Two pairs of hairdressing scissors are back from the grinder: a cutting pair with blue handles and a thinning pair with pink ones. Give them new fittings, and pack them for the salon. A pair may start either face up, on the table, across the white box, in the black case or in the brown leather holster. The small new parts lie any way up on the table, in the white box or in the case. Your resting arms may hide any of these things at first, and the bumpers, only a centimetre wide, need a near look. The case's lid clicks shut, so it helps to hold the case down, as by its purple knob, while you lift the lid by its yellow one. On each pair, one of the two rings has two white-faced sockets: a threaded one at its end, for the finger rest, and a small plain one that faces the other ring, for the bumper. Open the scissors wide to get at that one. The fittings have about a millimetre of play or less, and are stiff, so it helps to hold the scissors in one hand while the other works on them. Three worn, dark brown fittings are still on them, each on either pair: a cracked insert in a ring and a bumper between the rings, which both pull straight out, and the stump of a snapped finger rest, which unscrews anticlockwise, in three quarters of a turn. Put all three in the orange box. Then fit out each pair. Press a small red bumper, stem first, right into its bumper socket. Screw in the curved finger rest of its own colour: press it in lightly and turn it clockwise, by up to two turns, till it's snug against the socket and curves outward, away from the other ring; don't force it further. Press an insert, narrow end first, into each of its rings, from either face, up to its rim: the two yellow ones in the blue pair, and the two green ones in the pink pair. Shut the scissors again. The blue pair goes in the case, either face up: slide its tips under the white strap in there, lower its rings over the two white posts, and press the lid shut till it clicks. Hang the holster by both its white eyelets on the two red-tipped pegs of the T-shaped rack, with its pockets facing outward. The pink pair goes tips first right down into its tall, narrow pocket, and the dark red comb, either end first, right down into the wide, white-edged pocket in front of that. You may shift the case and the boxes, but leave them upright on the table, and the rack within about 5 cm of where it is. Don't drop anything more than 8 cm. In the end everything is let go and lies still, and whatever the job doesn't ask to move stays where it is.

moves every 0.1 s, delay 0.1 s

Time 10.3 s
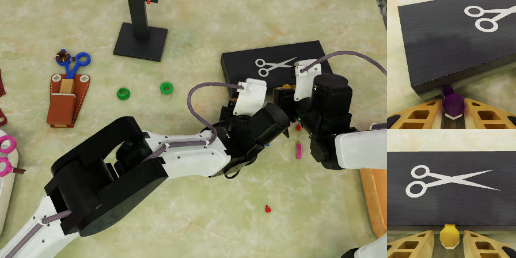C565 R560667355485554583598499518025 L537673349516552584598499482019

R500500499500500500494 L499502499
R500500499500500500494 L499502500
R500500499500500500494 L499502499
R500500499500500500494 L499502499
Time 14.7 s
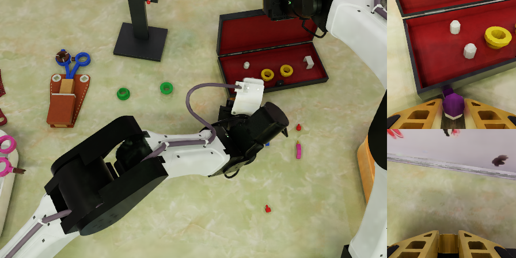C565 R550641397482568571597502523016 L536673350514551585599498485019

R505517512495504496500
R505518511495504496500
R505518511495504496500
R506518511495504496500
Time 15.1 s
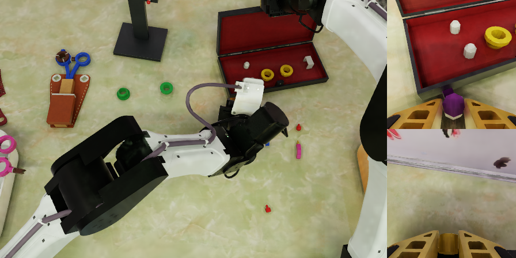C565 R550642400482568571597502523016 L536673350514551585599498485019

R507517508496504496500
R507515505496504497500
R507514503496504497500
R507515503496504497500
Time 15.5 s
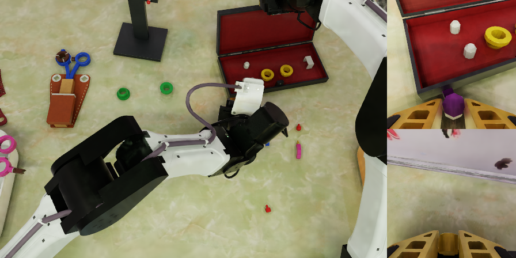C565 R549642402482569570597502523016 L536673350514551585599498485019

R507514503496504497500
R507514503496504497500
R506514502496503497500
R506513500497503497500
R506511498496503497500
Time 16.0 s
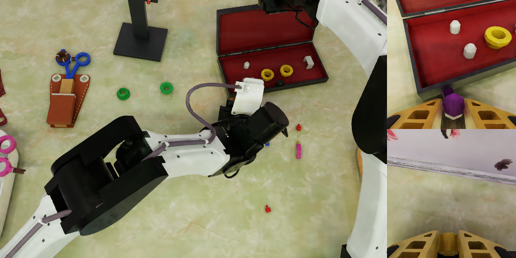C565 R549643403483569570598501522016 L536673350514551585599498485019

R506510496496502498500
R506510496496502498500
R506510496497502498500 L501501499
R506510496497502498500
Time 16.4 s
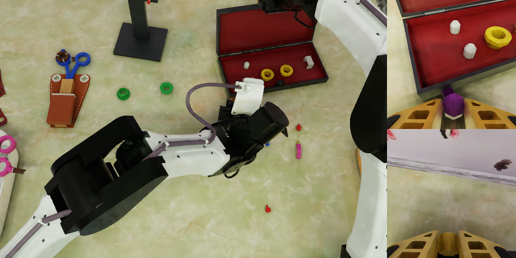C565 R549643404484569570598500522016 L536673350514551585599498485019

R506509496497502498500
R506509496497502498500
R506509496497502498500 L501501499
R505509496497501499500 L501501499
R505509496497501499500 L502501498
R505508497497501499500 L501501499
R505508497497501499500 L501500499
R505508497497501499500
R505508497497501499500
R505508497497501499500
R505508497497501499500
R505508497497501499500
R505508497497501499500
R505508497497501499500
R505505497497501499518 L501500499499501501516
R505502497497501499518 L501500499499501501516
R502499498499500500511 L501499499499501501514
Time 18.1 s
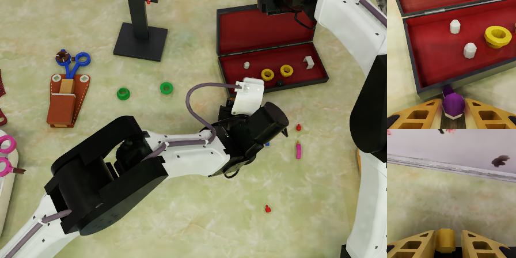C565 R550644403487571570598498520027 L536674350515552584599498483027

R497498498 L499495502
R496498498499498502500 L498495502
R495498498499497503500 L498495502
R495498498499497503500 L498495502
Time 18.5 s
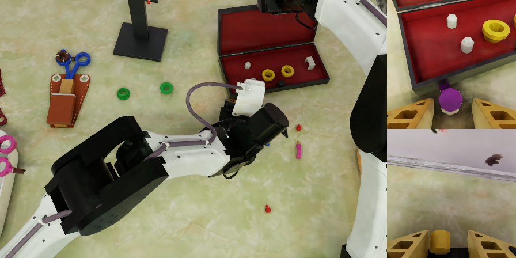C565 R552645403490571570598497517033 L537674349516553583598498482034

R494498498499497503500 L498495502
R494498498499497503500 L498495503
R494498498499497503500 L498495503
R494498498499497503500 L498495502
R494498499499497502500 L498495502
R494498499500497502500 L498495502
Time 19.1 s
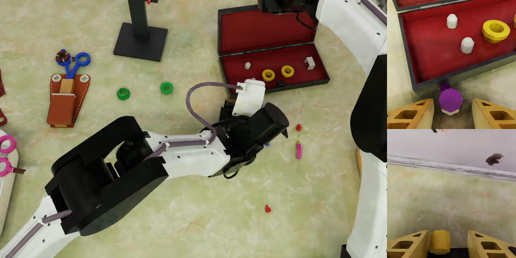C565 R552644403489571569598498518033 L537674349516553583598498482034

R495498499 L498495503
R495498500 L498495503
R495498500 L498495503
R495498500 L498495502
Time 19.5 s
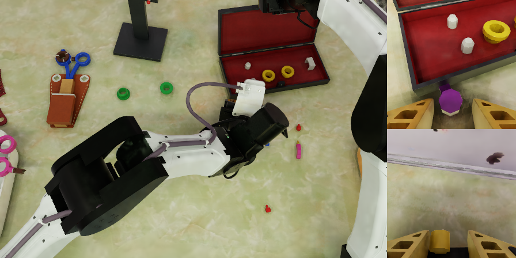C565 R552644403488572569598499518033 L537674349516553583598498482034

R495498500 L498495502
R495498500 L498495502
R496499500 L498495503
R496499500 L498495502
R496499500 L498495502
R497499500 L498495502
L498496502
L499496502
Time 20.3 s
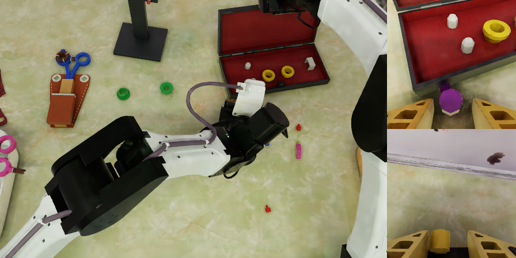C565 R552644403488572569598499519033 L536674349516553583598498482034

L499496502
R499488500 L499486502
R499477500 L499476502
R499466500 L499467502
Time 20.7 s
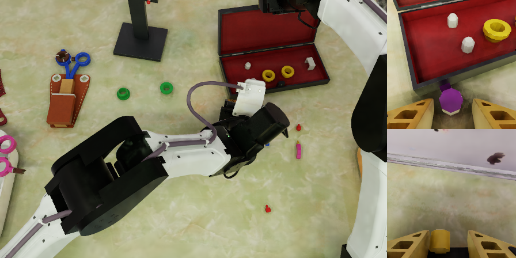C565 R552644403487572568598499519033 L536674349516554583598499482034

R499455502 L500457502502499498500
R500458507505501500500 L501457503503499497500
R500465510507502500500 L505458504504499495500
R501477510506502500500 L508459506506499492500
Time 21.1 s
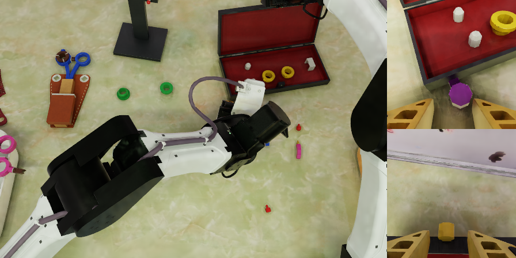C565 R551639400486576564598501520033 L534674347511558580598506482034

R501478511507502500500 L509459507507499491500
R500475514509502500500 L509459508507499491500
R500472515510502500500 L509459508507499491500
R500474515510502500500 L509460508507499490500
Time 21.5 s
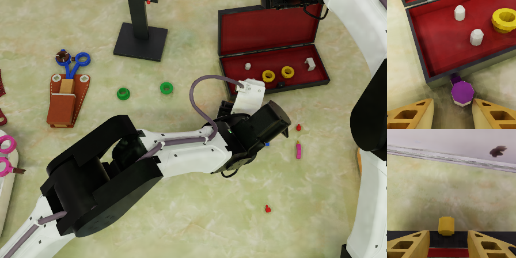C565 R551638400486576563598501521033 L533674347511559580598506482034

R500481512508501500500 L510462508507499490500
R500489508506501500500 L509470507506499491500
R501493506504501499500 L507481506505499494500
R501494505504501499500 L505492505503499496500
